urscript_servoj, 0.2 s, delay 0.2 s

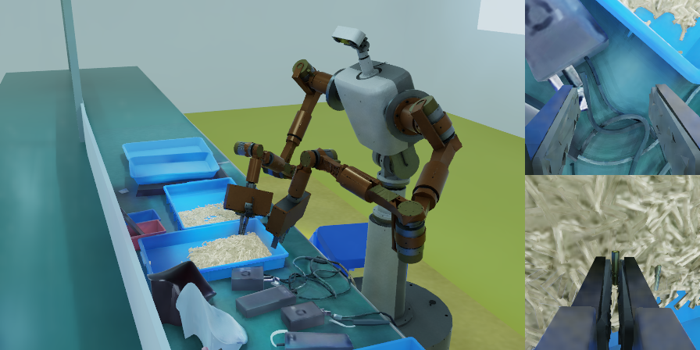R joints 158 -107 -100 -78 4 95 -48, 470 41 41, 32 30 -90, 95 -15 29, 2. L joints 10 38 -31 -119 -68 80 -27, 450 317 132, 20 -25 -95, -77 -64 1, 30. Camera 976 1612 848, -33 -88 -34, -94 35 0
servoj([2.7490, -1.8590, -1.7374, -1.3627, 0.0748, 1.6553, -0.8375]) # right
rq_move(249) # right
servoj([0.1774, 0.6708, -0.5484, -2.0778, -1.1798, 1.3962, -0.4748]) # left
rq_move(165) # left

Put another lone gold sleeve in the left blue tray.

servoj([2.7477, -1.8589, -1.7399, -1.3715, 0.0705, 1.6546, -0.8375]) # right
rq_move(203) # right
rq_move(163) # left
